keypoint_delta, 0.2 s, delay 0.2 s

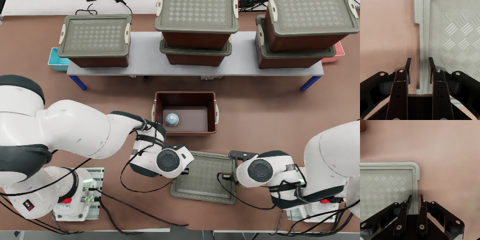R 222 1013 62, 0 100 0, 99 0 -12, 30. L -53 1006 95, 0 100 0, 99 0 -13, 28. Camera 1036, -2 95 32, 100 3 0

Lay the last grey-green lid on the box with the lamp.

R498503502496500502506500502 L507512499495499502504499501
